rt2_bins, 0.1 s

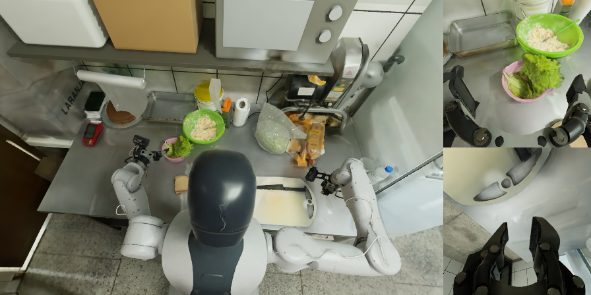R 316 -528 148, 2 1 -100, 84 -53 1, 30. L 457 344 255, 93 -27 -26, -28 -96 -2, 121. Camera -81 -15 1167, 51 3 -86, 7 -100 1

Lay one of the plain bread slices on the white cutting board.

0 128 128 128 128 129 129 191 128 128 128 128 128 128 0
